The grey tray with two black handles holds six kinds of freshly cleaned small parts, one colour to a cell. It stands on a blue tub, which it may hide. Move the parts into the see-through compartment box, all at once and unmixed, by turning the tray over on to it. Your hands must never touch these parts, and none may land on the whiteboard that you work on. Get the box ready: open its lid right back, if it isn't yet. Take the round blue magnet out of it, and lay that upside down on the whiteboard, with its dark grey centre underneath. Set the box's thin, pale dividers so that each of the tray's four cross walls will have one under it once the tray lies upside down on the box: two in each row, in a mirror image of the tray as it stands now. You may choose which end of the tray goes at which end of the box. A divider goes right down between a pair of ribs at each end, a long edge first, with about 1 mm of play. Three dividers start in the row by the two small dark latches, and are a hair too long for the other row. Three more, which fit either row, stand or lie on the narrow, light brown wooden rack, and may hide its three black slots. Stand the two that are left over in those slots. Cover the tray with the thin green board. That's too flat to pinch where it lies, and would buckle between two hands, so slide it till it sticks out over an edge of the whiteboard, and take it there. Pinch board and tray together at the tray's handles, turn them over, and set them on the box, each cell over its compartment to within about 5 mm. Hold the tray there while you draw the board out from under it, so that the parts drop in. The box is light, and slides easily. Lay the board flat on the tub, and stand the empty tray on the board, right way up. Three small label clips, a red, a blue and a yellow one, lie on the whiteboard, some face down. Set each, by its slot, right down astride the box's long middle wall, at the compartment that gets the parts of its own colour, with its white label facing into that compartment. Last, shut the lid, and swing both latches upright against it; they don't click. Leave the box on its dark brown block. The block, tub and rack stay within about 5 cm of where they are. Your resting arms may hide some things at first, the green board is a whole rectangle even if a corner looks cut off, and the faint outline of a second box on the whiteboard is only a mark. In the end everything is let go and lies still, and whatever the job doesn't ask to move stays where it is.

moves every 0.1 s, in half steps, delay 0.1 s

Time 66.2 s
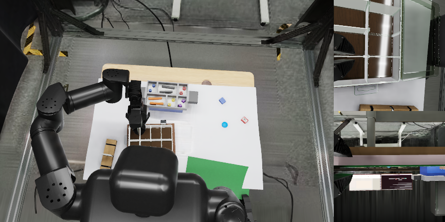C572 R590813255493500600500400500019e578732182 L473803322501588453400500499005e405722317

R502500502500500500491
R500500502
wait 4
L500488500
L500474500
L500458502
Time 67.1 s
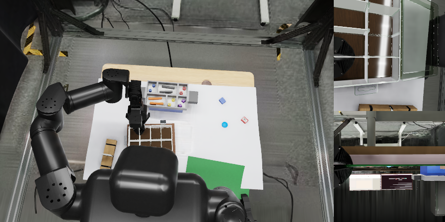C572 R590813255493500600500400500003e578732181 L473801322500588452400500499000e404721317

L501450504
Re489506496 L496444503502494500500
Re487506497 L492440500502488500500
L467450490502462500500
L447464482502438500500
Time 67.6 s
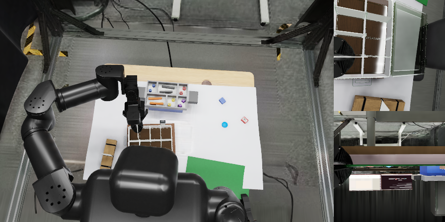C572 R590813255493501600500400501003e576732181 L472789321505588453401500489000e396715314

L434478475500430500500
L437486472500430500500
L437502470500430500500
L437514472500430500500
L437532470500430500500
